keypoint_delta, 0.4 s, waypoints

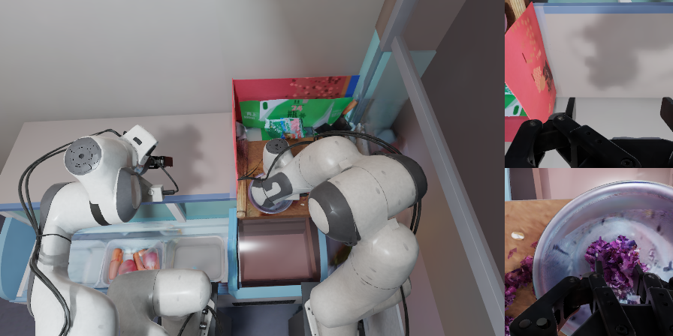R 63 1080 510, 1 100 -1, -100 1 2, 32. L -313 731 448, 0 88 48, -100 2 -3, 87. Camera 1136, -2 86 51, 100 2 0

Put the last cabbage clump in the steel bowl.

R497504507502501501493500500 L500500500495500500504500500
